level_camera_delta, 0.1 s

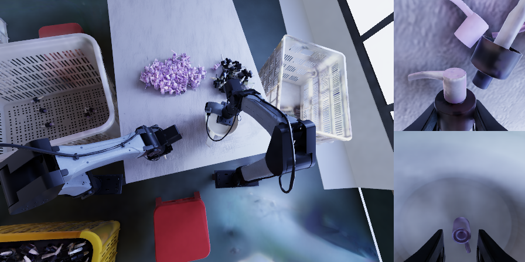R 212 711 265, -14 99 2, 20 1 98, 29. L -56 714 105, 11 99 4, 90 -11 42, 29. Camera 1157, 13 95 27, 99 -14 0

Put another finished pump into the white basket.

R500500500500500500501 L487449503501504501490
